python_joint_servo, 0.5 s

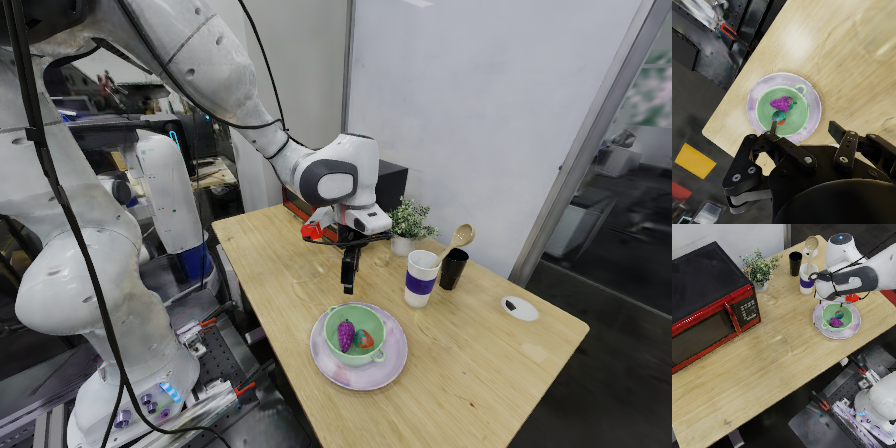R joints -13 -5 -6 -144 -7 137 40, 413 -162 163, -8 -6 -100, 82 56 -10, 88. Camera 67 -484 606, 58 64 -51, 74 -68 0
arm.servo_j([-0.235, -0.079, -0.104, -2.518, -0.123, 2.399, 0.694])
arm.gripper.move(0.088)

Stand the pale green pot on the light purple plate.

arm.servo_j([-0.235, -0.103, -0.105, -2.534, -0.123, 2.386, 0.690])
